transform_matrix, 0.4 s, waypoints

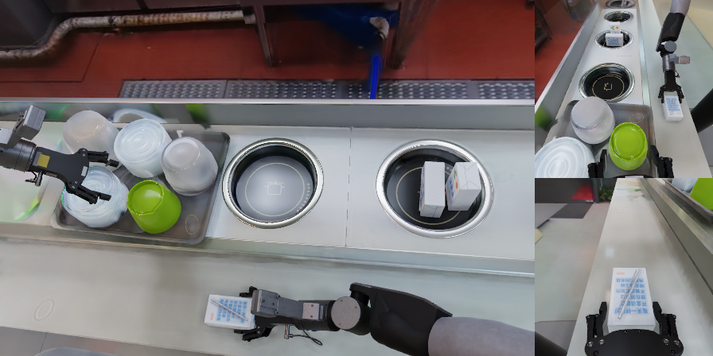R 258 28 31, 3 91 -42, 100 -3 0, 69. L 455 283 277, 5 -73 -68, -100 -6 -1, 69. Camera 103 -189 961, 46 19 -87, 10 -98 -16
right matrix: 0.014 1.000 0.026 0.258 0.424 -0.029 0.905 0.028 0.905 -0.002 -0.424 0.031; gripper: 0.069
left matrix: 0.035 -0.998 0.047 0.455 -0.677 -0.058 -0.734 0.283 0.735 -0.006 -0.678 0.277; gripper: 0.069

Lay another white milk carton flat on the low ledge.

right matrix: 0.018 1.000 0.020 0.257 0.688 -0.027 0.725 -0.049 0.726 0.001 -0.688 0.171; gripper: 0.070
left matrix: 0.035 -0.998 0.048 0.455 -0.676 -0.059 -0.735 0.283 0.736 -0.007 -0.677 0.277; gripper: 0.070
